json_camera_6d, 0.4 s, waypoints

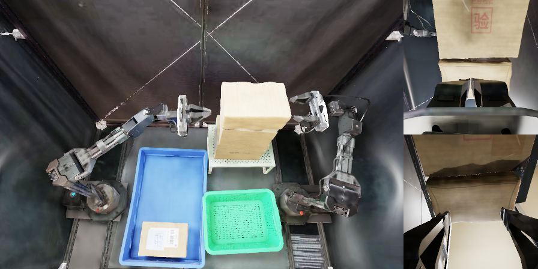R 328 -92 760, -99 -4 -11, 1 90 -43, 64. L 23 -78 760, 100 -5 -5, -2 -90 44, 0. Camera 1139, 2 -44 -90
{"right": {"position": [0.328, -0.092, 0.760], "rotation": [-0.121, 0.427, 0.896, 0.014, 0.903, -0.429], "gripper": 0.064}, "left": {"position": [0.023, -0.078, 0.760], "rotation": [0.069, 0.438, 0.897, -0.023, -0.898, 0.440], "gripper": 0.000}}

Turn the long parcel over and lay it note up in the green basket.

{"right": {"position": [0.303, -0.089, 0.761], "rotation": [-0.118, 0.428, 0.896, 0.018, 0.903, -0.429], "gripper": 0.064}, "left": {"position": [0.048, -0.079, 0.759], "rotation": [0.071, 0.436, 0.897, -0.031, -0.898, 0.439], "gripper": 0.000}}
